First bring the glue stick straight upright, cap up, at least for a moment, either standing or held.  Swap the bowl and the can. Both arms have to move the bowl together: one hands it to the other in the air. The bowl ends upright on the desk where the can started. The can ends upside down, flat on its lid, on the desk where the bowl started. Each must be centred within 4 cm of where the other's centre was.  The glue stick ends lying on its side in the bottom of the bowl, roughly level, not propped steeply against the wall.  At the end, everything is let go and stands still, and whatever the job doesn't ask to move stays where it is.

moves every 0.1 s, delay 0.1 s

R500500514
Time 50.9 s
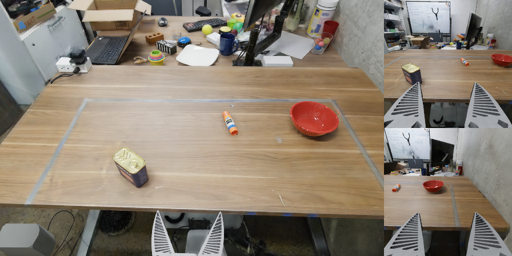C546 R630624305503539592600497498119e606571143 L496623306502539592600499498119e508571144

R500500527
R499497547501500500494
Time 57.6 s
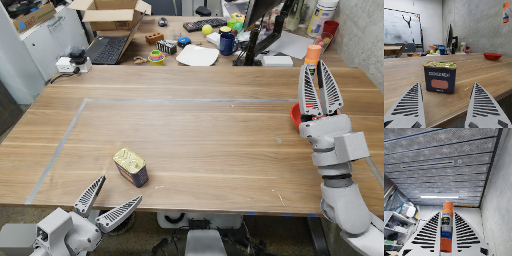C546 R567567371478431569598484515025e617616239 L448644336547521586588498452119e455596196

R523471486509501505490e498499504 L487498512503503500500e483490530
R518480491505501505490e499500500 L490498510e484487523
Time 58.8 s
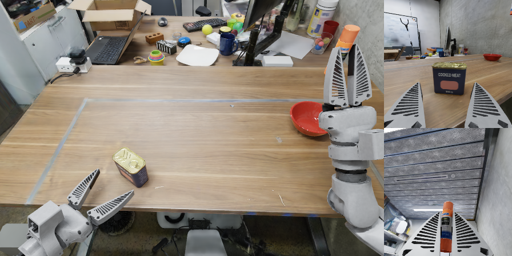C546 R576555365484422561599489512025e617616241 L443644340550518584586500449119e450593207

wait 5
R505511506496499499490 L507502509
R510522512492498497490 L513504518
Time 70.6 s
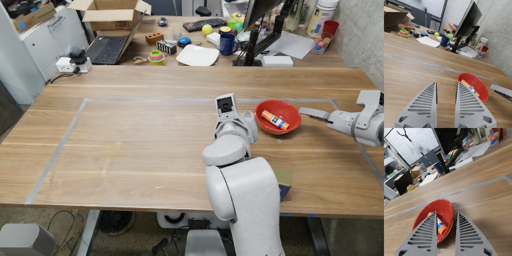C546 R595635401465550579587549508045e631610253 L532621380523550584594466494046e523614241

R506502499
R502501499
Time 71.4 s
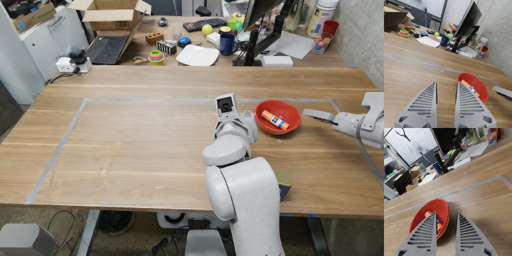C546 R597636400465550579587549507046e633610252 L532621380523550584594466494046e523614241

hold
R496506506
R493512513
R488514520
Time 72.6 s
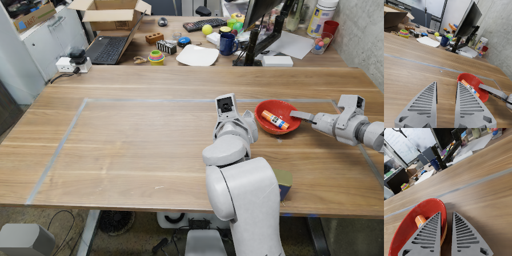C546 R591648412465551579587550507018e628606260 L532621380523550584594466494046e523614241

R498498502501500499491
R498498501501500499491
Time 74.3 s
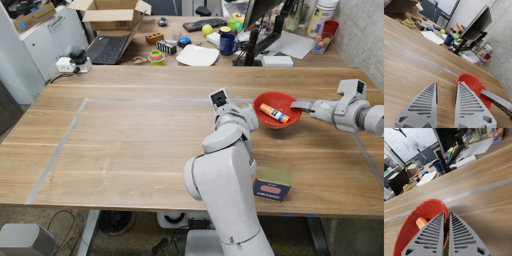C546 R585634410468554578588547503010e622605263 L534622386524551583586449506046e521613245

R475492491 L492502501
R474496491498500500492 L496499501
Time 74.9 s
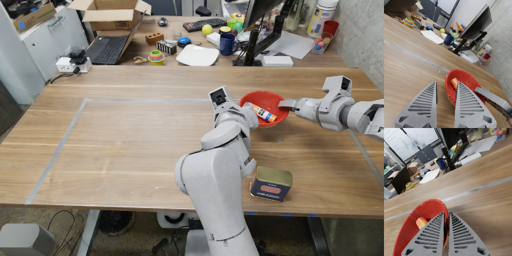C546 R573631406470556577589546501010e614605262 L533621386524551582586450506046e515614246

R495499498
R498499499
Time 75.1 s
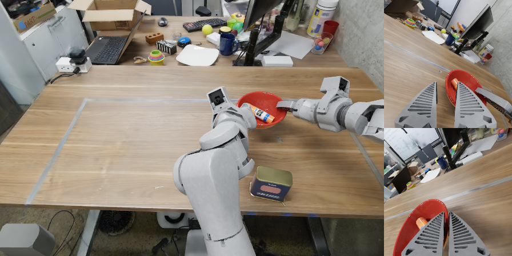C546 R572631406470556577589546501010e613605262 L532622386523551582586450507046e514614246

hold
Re495499500
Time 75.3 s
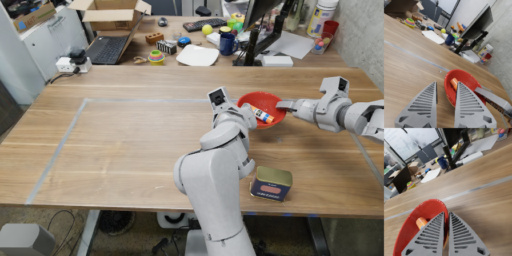C546 R571631406470556577589546501010e613605262 L532622386524551582586450506046e514614246

Re495499500
hold
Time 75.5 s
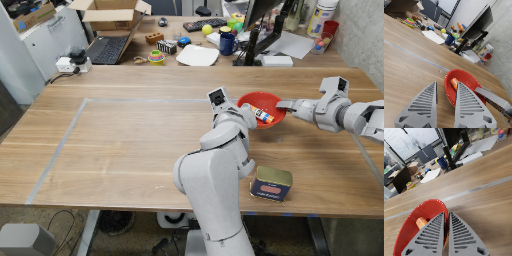C546 R571631406470556577589546501010e612605262 L532622386524552582586450506046e514614246

hold
hold
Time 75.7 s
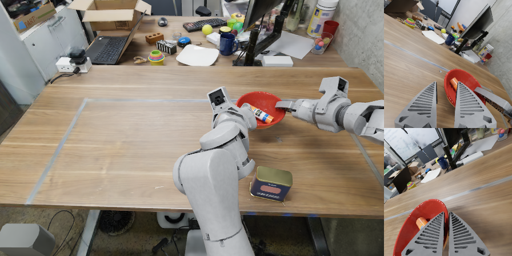C546 R571631406470556577589546501010e612605262 L532622386524552582586450507046e514614246

hold
hold
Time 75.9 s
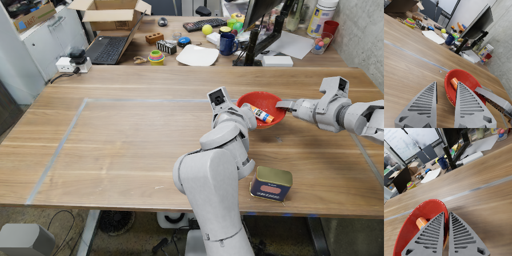C546 R571631406470556577589546501010e612605262 L532622386524552582586450507046e514614246

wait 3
L502508505501500498500
L503515511501500497500
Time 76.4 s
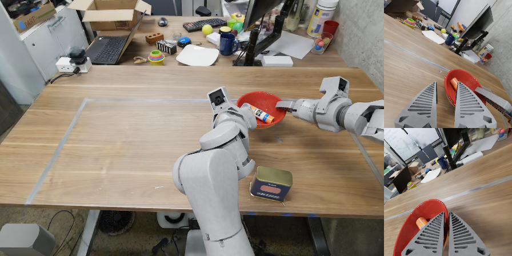C546 R571631406470556577589546501010e612605262 L532622386524551583586450506046e513614246

L505521518501500496500
L506521524501500495500e475500504
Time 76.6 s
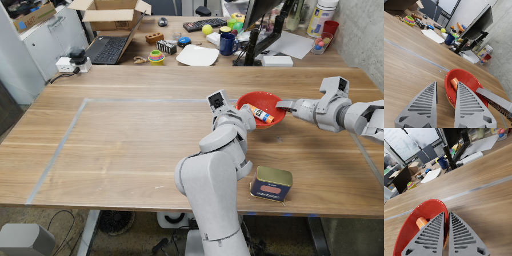C546 R571631406470556577589546501010e612605262 L534626389525550583585447506046e511615245

L504519523e474498508
L497516522
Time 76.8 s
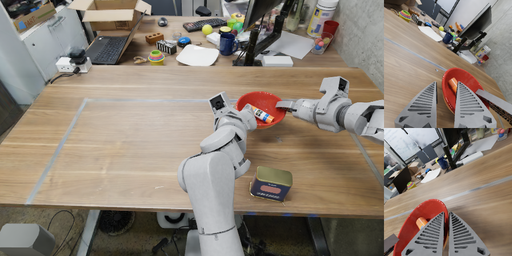C546 R571631406470556577589546501010e612605262 L536630394528548583583444505046e507614246

L500508517
L501504512
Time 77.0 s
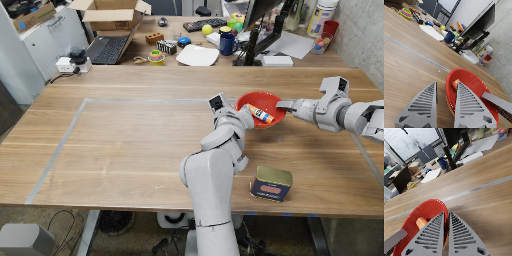C546 R571631406470556577589546501010e612605262 L536634397527549583583444506046e504614248

L501501507501500501460
L500499503501500501460e490499502
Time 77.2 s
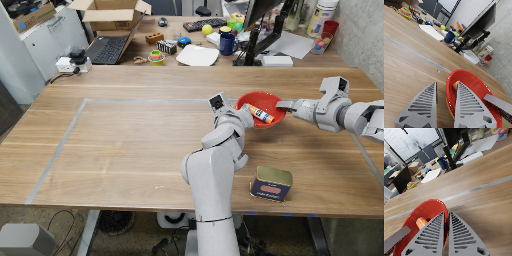C546 R571631406470556577589546501010e612605262 L536635399527549583583444506036e503613249

L499498501501500500476e491499501
L497500501500500500491
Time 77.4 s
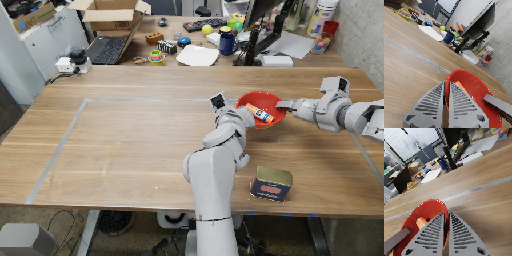C546 R571631406470556577589546501010e612605262 L537634400527548583583444505010e502613250

L498500501500500500491
L498499501500500500491
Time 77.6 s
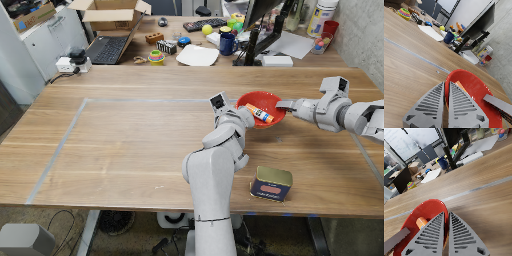C546 R571631406470556577589546501010e612605262 L537634400527548583583444505010e501613250

L498499500
hold
R500500500500500500538
R500500500500500500538
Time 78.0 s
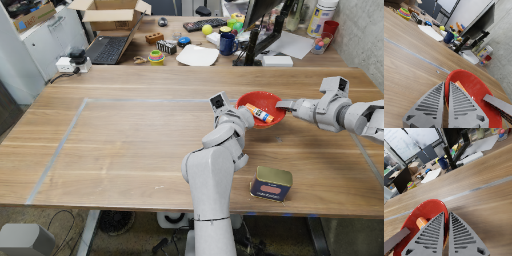C546 R571631406470556577589546501014e612605262 L537634400527548583583444505010e501613250

R503494492500500500528
R507488483500500500506
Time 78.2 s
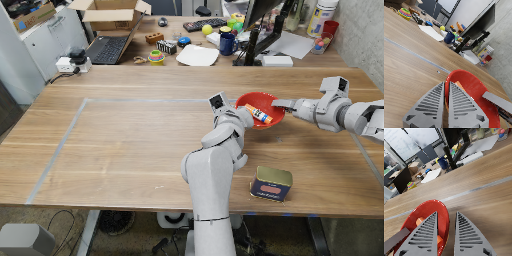C546 R572631405470556577589546501043e612606261 L536634400527548583583444506009e501613250

R509487465501492498500
R510488450502483495500
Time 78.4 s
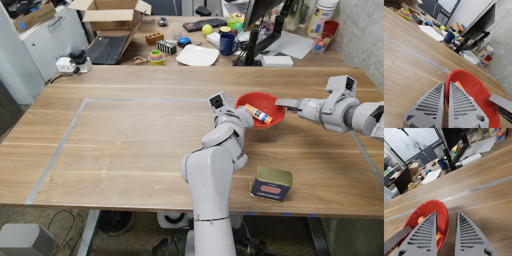C546 R573627400468556577589546503046e613607259 L536634400527548583583444506009e501613250

R515496445504477492500 L487499494e485501495
R513502444506473492500 L474499488500502501492e477501490
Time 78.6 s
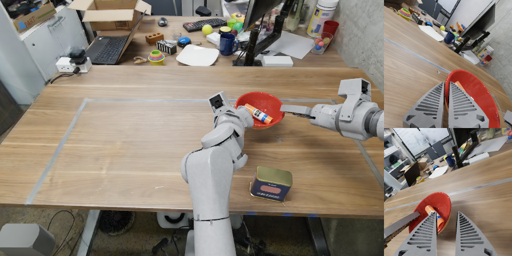C546 R573624390459555573589543517046e621609256 L536634399527548583583444505009e500613249

R515508451507475492511e589491475 L452503480500502502492
R517510459507478492511e584481475 L445501474500504501492
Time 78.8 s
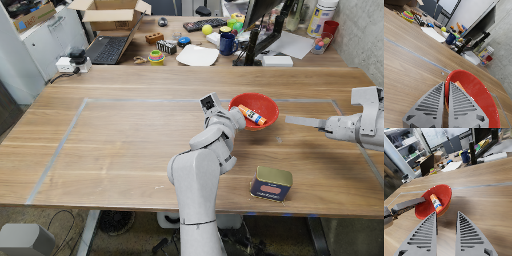C546 R573623378447553566585538537049e636609252 L528633397528548583583445504009e495613247

R515511463508479494517 L439502470499504502492
R512510464509479495513 L438502469499504502492
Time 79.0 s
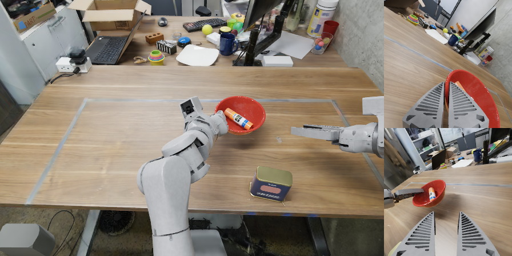C546 R575624370439551560579533552059e652605247 L515633392529548582583445503009e487613243

R508514459510477496519 L438502469499504502492e446485472
R507515456511475497514 L437503469499504502492e442478469
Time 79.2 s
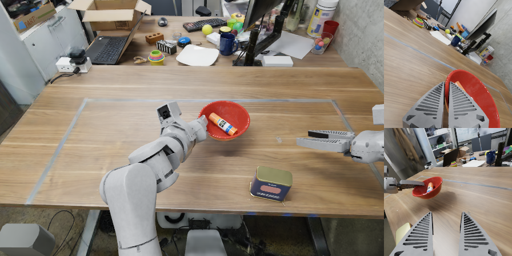C546 R576625362431549553570526567070e662601241 L503633386532548582584445500009e478611238

R505522452513475498519 L431505469499503503492
R501525451514475499513 L432505469499503503492
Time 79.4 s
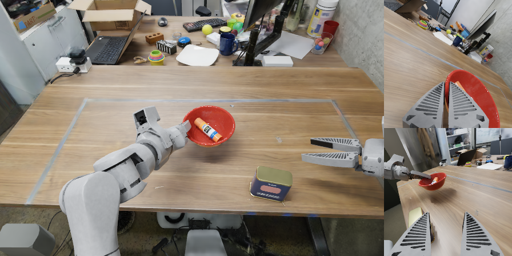C546 R576627352422545544556518581082e669597235 L489632380533549581584446498009e467607232

R493531456512479500509 L435505469499504502492
R490531467511483502500 L434506470499504502492e454456470
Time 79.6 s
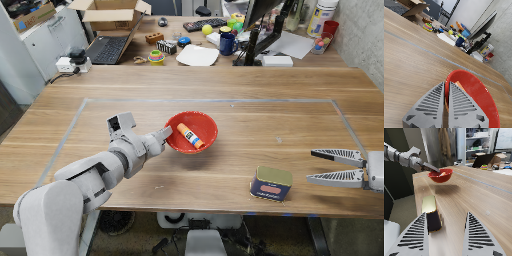C546 R575633342416542534541509591091e671596230 L476632374535549580585447495009e458601226

R488525479507489502500 L431509470499503502492e459452473
R489518489504494502500 L430510469499503503492
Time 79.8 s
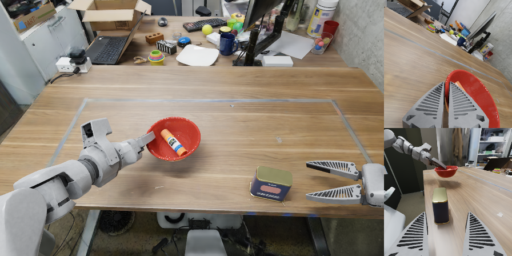C546 R573639335412539527531503595093e670598229 L463633369537549579585448492009e449593221

R493508496503497501500 L438513472498502503492
R498502499 L447513476499502502492
